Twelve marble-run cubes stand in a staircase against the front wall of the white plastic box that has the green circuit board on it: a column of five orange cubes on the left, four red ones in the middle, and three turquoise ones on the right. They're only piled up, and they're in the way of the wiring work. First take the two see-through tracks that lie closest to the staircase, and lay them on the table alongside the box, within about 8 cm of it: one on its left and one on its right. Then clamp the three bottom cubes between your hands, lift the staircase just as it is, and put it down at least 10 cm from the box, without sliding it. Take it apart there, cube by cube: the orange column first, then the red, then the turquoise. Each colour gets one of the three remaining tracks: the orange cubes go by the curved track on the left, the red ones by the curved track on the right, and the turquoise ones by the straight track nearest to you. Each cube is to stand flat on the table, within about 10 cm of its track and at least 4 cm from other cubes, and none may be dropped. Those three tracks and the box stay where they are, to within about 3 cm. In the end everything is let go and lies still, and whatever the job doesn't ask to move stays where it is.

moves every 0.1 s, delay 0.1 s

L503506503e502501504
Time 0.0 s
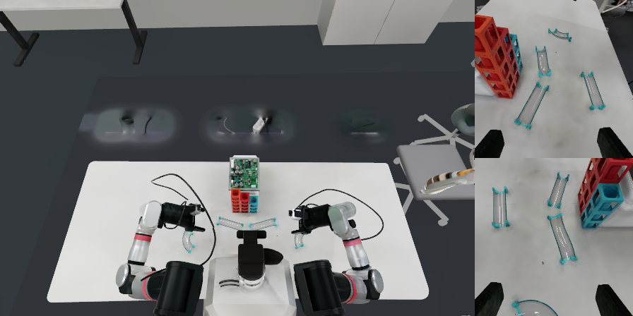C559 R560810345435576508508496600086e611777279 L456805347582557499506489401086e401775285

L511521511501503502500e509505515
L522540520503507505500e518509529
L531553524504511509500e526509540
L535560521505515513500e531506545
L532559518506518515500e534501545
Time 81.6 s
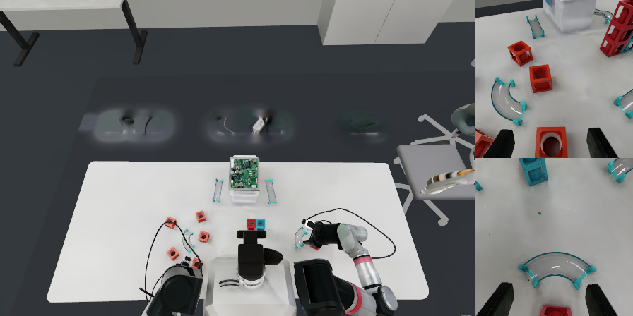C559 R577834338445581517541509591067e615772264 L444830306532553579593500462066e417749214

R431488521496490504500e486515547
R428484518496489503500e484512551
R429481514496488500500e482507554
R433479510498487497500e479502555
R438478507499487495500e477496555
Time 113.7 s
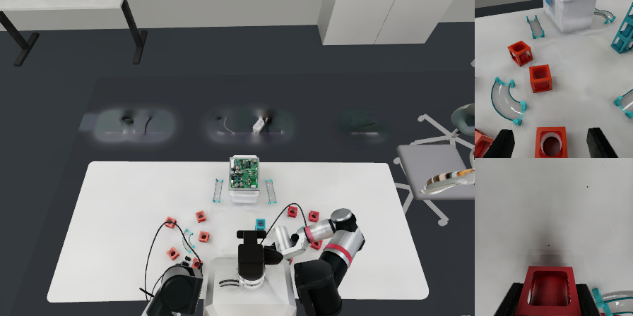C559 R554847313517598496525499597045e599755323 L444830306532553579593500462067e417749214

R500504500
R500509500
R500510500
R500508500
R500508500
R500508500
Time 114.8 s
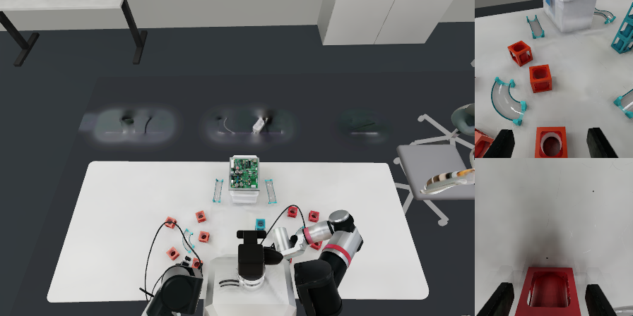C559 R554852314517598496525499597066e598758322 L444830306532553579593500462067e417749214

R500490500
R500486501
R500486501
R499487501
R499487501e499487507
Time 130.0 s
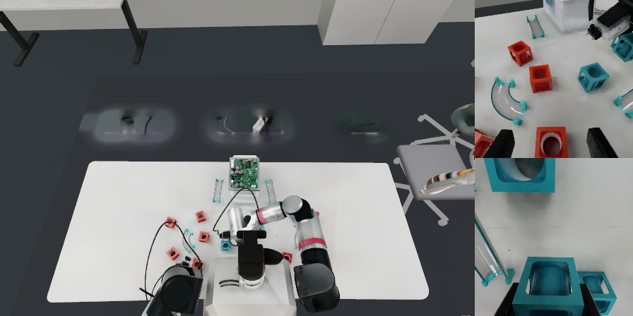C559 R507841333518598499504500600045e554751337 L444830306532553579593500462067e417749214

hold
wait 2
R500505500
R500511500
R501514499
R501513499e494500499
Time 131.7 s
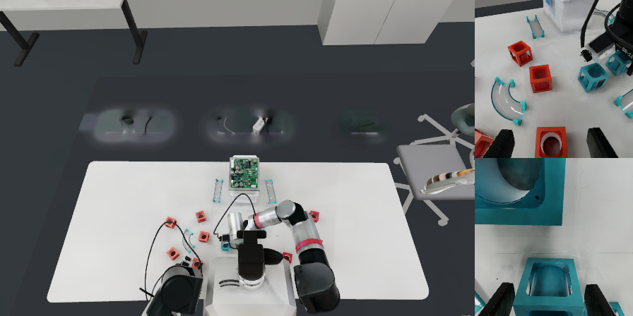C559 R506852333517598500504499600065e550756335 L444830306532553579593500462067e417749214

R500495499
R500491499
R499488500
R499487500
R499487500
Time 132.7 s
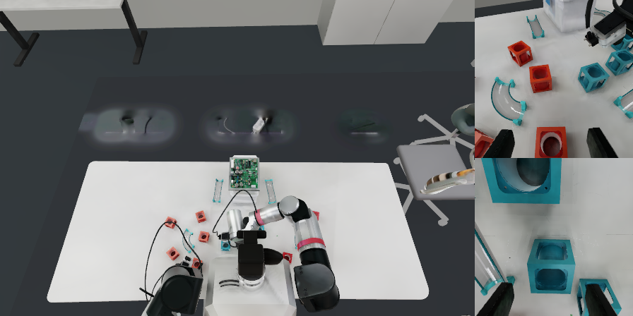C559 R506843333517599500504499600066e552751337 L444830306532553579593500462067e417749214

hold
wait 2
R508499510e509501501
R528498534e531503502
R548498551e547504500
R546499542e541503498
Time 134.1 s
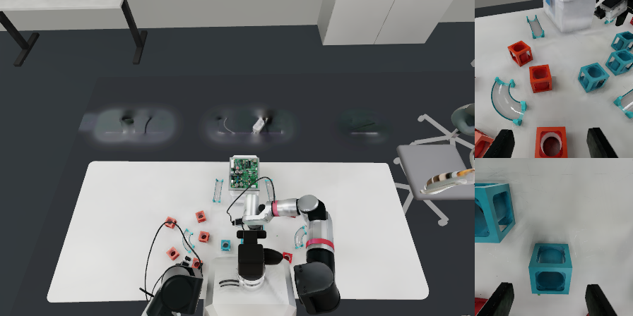C559 R522842349517599500504499600066e567752337 L444830306532553579593500462067e417749214

R504512499
R504512499e495498501
R504511500e494497502
R504510501
R503507500
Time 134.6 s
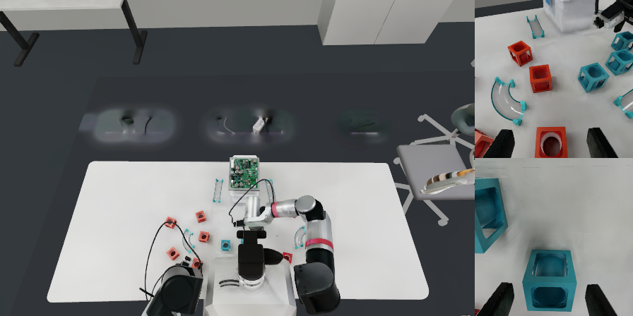C559 R524847349517599500504499600066e566753337 L444830306532553579593500462067e417749214

R502507499
R502507500
R502506499
R502506500500501499491
R502507500500501500491
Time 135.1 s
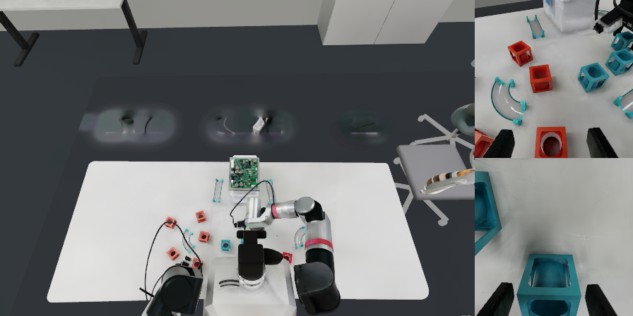C559 R525850349517598500505499600065e566754336 L444830306532553579593500462067e417749214

R501506500500500500495
R501503500500500500474
R501501500500500500474
R501500499500500500486
R501500499500500500488
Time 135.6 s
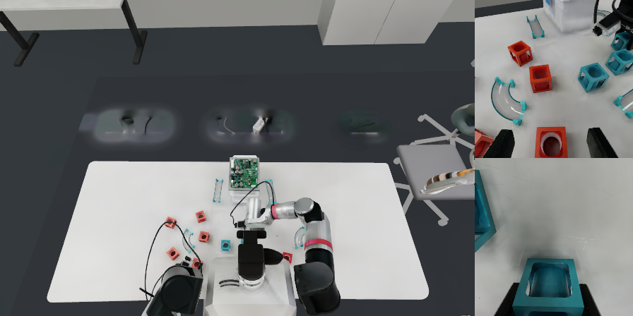C559 R525852349517599500505499600045e566755336 L444830306532553579593500462067e417749214

R500495500500500500488
R500489500500500500488
R500486500
R500486500
R500491500
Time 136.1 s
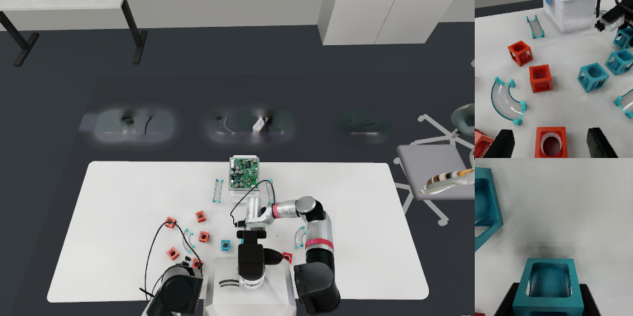C559 R525848349517598500505499600045e567753336 L444830306532553579593500462067e417749214

R499497501
hold
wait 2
R501500494e501501500
R506502479499499499490e507503498
R513504462499498498490e513507496
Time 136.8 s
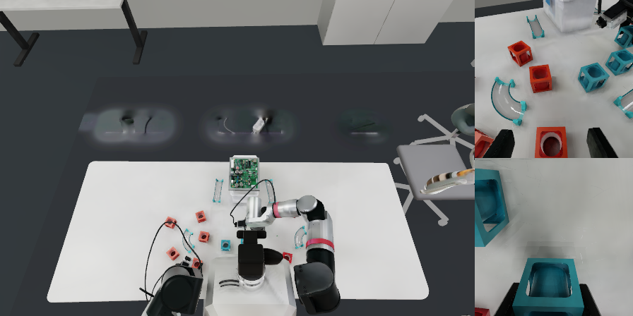C559 R525847347517598500505499600045e569752336 L444830306532553579593500462067e417749214

R516504450e518509494
R514501448e518509493
R511498455500499501490e516508494
R507498470e511505496
R504499487e505502498
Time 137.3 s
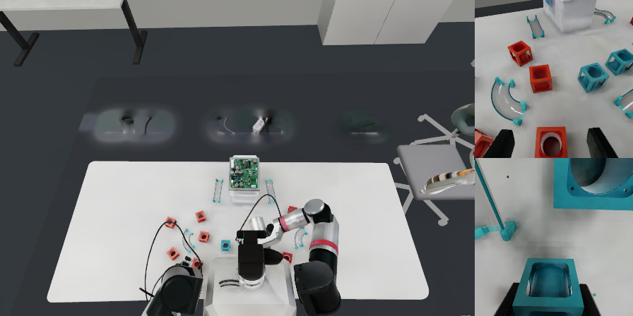C559 R531847325518598500504499600045e576756334 L444830306532553579593500462067e417749214

R501500498
hold
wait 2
R501505500
R501509500
R500510499
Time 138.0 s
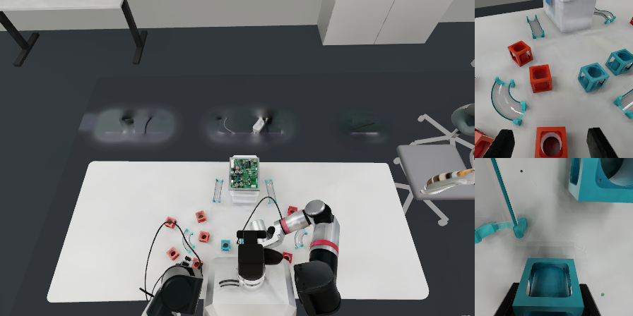C559 R532848323518598500504499600045e577757333 L444830306532553579593500462067e417749214

R500508499
R500507499
R500507500e496500501
R500504500500500500523e497498502
R500501500500501500523
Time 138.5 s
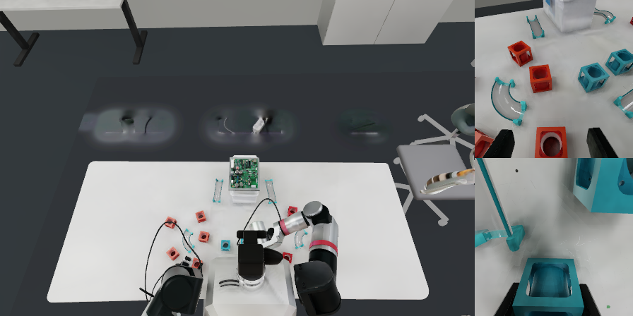C559 R532852323518598500504499600048e576758333 L444830306532553579593500462067e417749214

R500500499500501500516
hold
R500495499
R500490499
R499487501
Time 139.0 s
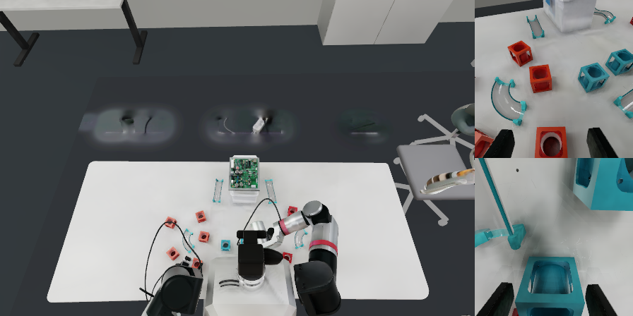C559 R532851323518598500504499600067e575758333 L444830306532553579593500462067e417749214

R499487501
R499487500
R500486500
R500486501e499485506
R500487501e498483506
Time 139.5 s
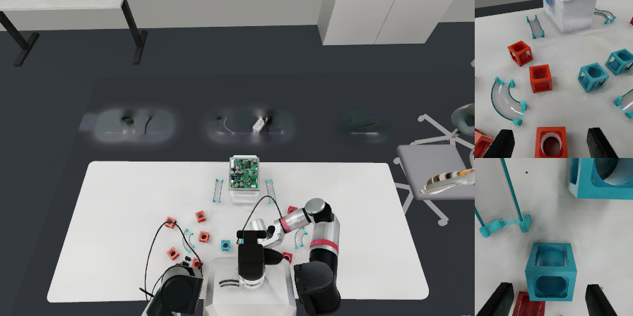C559 R532844323518598500504500600067e576754335 L444830306532553579593500462067e417749214

R500487500
R500487500
R500487500
R500487500
R500487500e498483505
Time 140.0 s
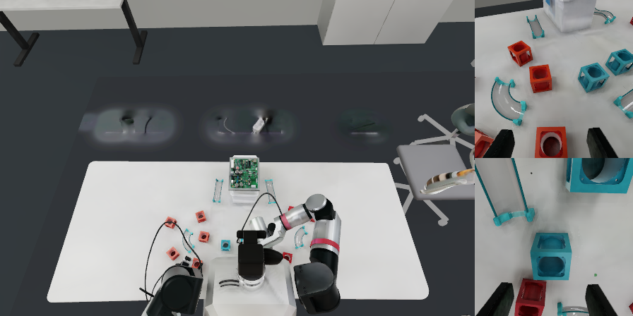C559 R532838323518598500504499600067e576747337 L444830306532553579593500462067e417749214

R500486501e497481505
R500486501
R500487500
R500492500
R500498500
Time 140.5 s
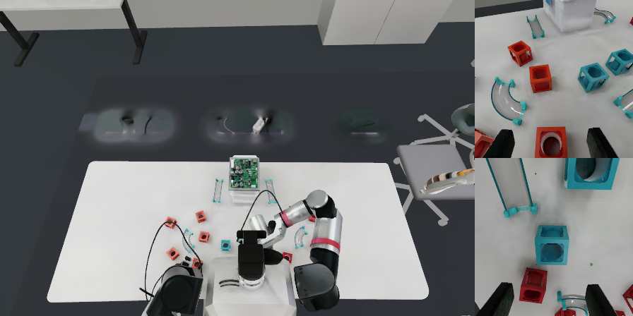C559 R531831323518598500504499600067e576741338 L444830306532553579593500462067e417749214

hold
hold
hold
hold
hold
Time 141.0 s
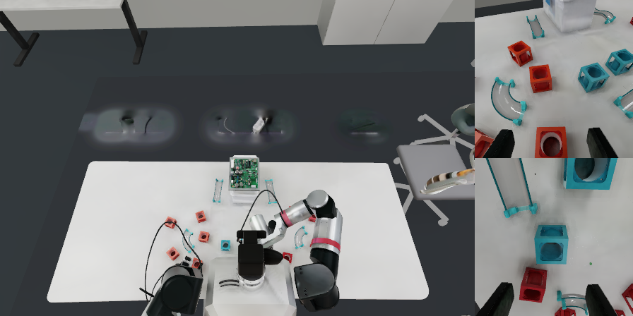C559 R531831323518598500504499600067e576741338 L444830306532553579593500462067e417749214

hold
hold
hold
hold
hold
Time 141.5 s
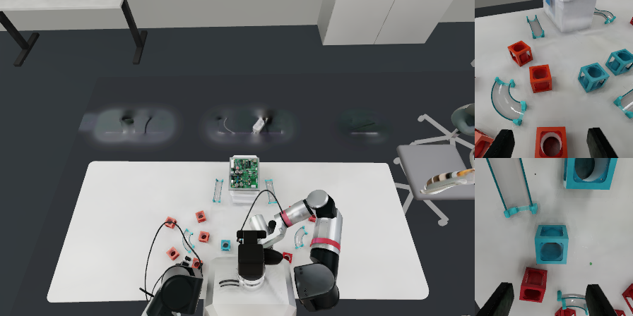C559 R531831323518598500504499600067e576741338 L444830306532553579593500462067e417749214

hold
hold
hold
hold
hold
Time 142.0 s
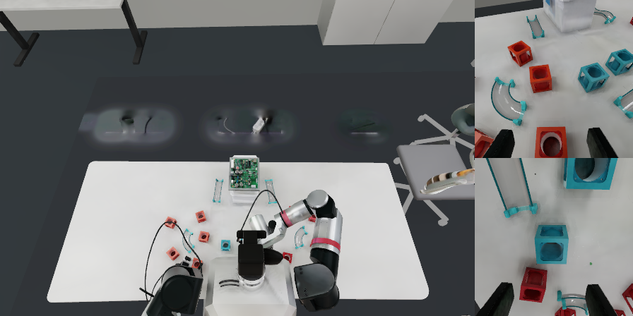C559 R531831323518598500504499600067e576741338 L444830306532553579593500462067e417749214

done
